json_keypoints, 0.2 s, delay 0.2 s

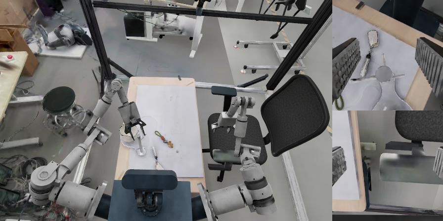R 451 -414 208, -3 0 -100, 3 -100 0, 81. L 354 106 313, -55 -32 -77, -50 86 0, 56. Camera -141 -31 1326, 56 -2 -83, 1 -100 3
{"right": {"points": [454.1, -414.0, 327.6, 449.0, -363.4, 207.8, 452.1, -463.9, 207.5]}, "left": {"points": [419.8, 144.0, 405.7, 335.0, 138.6, 312.9, 373.2, 73.2, 312.6]}}

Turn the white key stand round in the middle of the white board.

{"left": {"points": [438.4, 151.1, 378.8, 353.5, 144.8, 286.1, 392.0, 79.7, 286.1]}}
